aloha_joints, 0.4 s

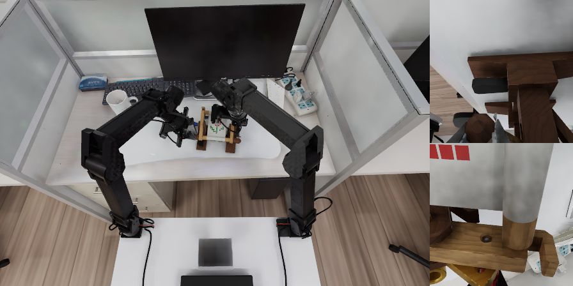R joints 38 113 109 -76 24 -47, 371 -109 124, 34 -23 -91, 92 -9 37, 12. L joints -23 104 86 -60 26 -109, 321 77 81, -5 -49 -87, 99 -11 0, 20. Camera -140 -10 833, 50 1 -87, 0 -100 -1
[-0.395, 1.808, 1.503, -1.053, 0.455, -1.910, 0.22, 0.656, 1.965, 1.896, -1.329, 0.422, -0.812, 0.14]

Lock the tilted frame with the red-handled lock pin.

[-0.395, 1.808, 1.503, -1.053, 0.455, -1.910, 0.11, 0.658, 1.970, 1.903, -1.334, 0.425, -0.808, 0.00]
